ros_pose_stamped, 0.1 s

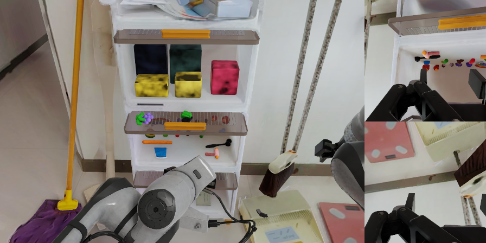R 285 -376 406, 48 -12 -87, 25 97 0, 89. L 300 12 346, 82 -22 -52, 25 97 -2, 62. Camera -322 33 947, 83 2 -56, 3 -100 0
right_pose: {position: {x: 0.2850, y: -0.3762, z: 0.4064}, orientation: {x: 0.120, y: 0.958, z: -0.032, w: 0.257}}
right_gripper: {position: 0.0887}
left_pose: {position: {x: 0.3001, y: 0.0118, z: 0.3456}, orientation: {x: 0.105, y: 0.866, z: -0.071, w: 0.483}}
left_gripper: {position: 0.0619}

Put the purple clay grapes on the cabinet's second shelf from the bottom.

right_pose: {position: {x: 0.2851, y: -0.3763, z: 0.4065}, orientation: {x: 0.119, y: 0.958, z: -0.033, w: 0.257}}
right_gripper: {position: 0.0888}
left_pose: {position: {x: 0.2928, y: 0.0290, z: 0.4287}, orientation: {x: 0.148, y: 0.842, z: -0.084, w: 0.513}}
left_gripper: {position: 0.0622}
